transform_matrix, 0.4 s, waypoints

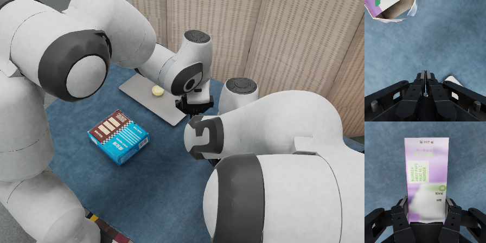R 421 3 109, 1 0 -100, -91 42 -1, 54. L 514 178 104, 0 0 -100, -62 78 0, 2. Camera -62 -162 943, 51 34 -79, 56 -83 0
right matrix: -0.424 -0.906 0.005 0.421 -0.906 0.424 -0.001 0.003 -0.001 -0.005 -1.000 0.109; gripper: 0.054
left matrix: -0.781 -0.625 -0.004 0.514 -0.625 0.781 -0.003 0.178 0.005 0.000 -1.000 0.104; gripper: 0.002

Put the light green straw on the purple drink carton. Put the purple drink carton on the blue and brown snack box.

right matrix: -0.357 -0.934 0.002 0.401 -0.934 0.357 -0.007 0.098 0.005 -0.005 -1.000 0.107; gripper: 0.038
left matrix: -0.612 -0.791 -0.002 0.453 -0.791 0.612 -0.002 0.310 0.003 0.001 -1.000 0.118; gripper: 0.000
